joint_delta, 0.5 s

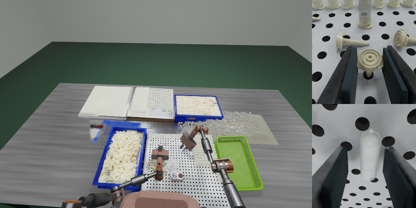R joints 162 -91 -101 -11 28 90 57, 612 -194 22, -14 30 -94, -82 -57 -6, 28. L joints -108 -106 155 -59 51 62 -85, 616 10 27, 87 -2 -49, -1 -100 1, 19. Camera -58 7 1268, 71 5 -71, 6 -100 -1

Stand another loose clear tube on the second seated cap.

R500500500497501502500478 L513490479512526483499511
